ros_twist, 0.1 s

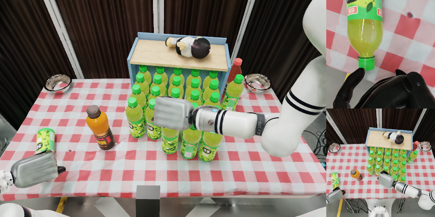R 351 -21 216, 23 -2 -97, 5 100 -1, 28, tips -33 98 110, -52 121 132, -44 85 76, -55 85 60, -71 83 44. L 225 379 71, 13 19 -97, 37 -92 -13, 45, tips 30 93 118, 50 129 136, 51 84 90, 60 82 69, 72 87 49. Camera -20 -15 704, 64 3 -76, 5 -100 0

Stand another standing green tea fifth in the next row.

right_twist: {linear: {x: 0.004, y: 0.006, z: 0.006}, angular: {x: 0.00, y: 0.00, z: 0.00}}
right_gripper: {position: 0.000}
right_thumb: {thumb_x: 0.000, thumb_y: 0.000, thumb_z: 0.000}
right_index: {index_x: 0.000, index_y: 0.000, index_z: 0.000}
right_middle: {middle_x: 0.000, middle_y: 0.000, middle_z: 0.000}
right_ring: {ring_x: 0.000, ring_y: 0.000, ring_z: 0.000}
right_little: {little_x: 0.000, little_y: 0.000, little_z: 0.000}
left_twist: {linear: {x: 0.007, y: -0.003, z: 0.002}, angular: {x: 0.00, y: 0.00, z: 0.00}}
left_gripper: {position: 0.052}
left_thumb: {thumb_x: 0.000, thumb_y: 0.000, thumb_z: 0.000}
left_index: {index_x: 0.000, index_y: 0.000, index_z: 0.000}
left_middle: {middle_x: 0.000, middle_y: 0.000, middle_z: 0.000}
left_ring: {ring_x: 0.000, ring_y: 0.000, ring_z: 0.000}
left_little: {little_x: 0.000, little_y: 0.000, little_z: 0.000}
